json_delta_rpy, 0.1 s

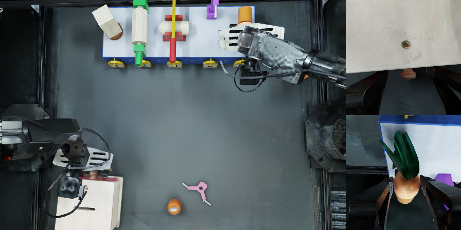R 283 -187 119, 46 -5 -89, 0 100 -6, 38. L -108 240 57, -57 6 -82, 9 100 1, 57. Camera -5 -37 868, 8 6 -99, 0 -100 -6

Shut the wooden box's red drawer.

{"right": {"position": {"x": -0.3, "y": 0.3, "z": 0.0}, "grip": 0.45}, "left": {"position": {"x": -1.1, "y": 0.2, "z": -0.2}, "grip": 0.94}}
